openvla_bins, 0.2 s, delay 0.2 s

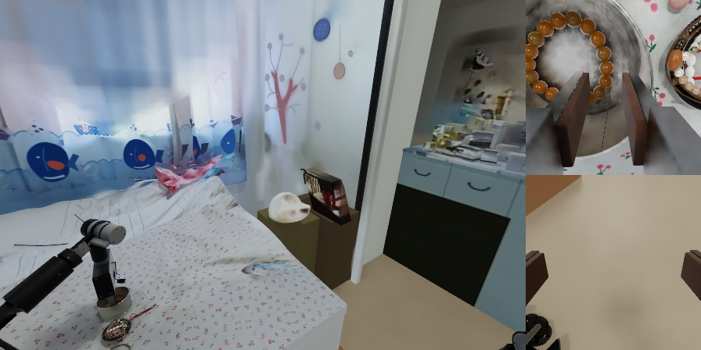R 469 542 565, -1 81 58, 100 2 -1, 74. L -519 436 786, -1 94 33, 53 28 -80, 18. Base. Camera 747, 0 -94 -33

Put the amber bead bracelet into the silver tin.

128 128 128 128 128 128 255 128 110 122 128 128 128 57 128 128 128
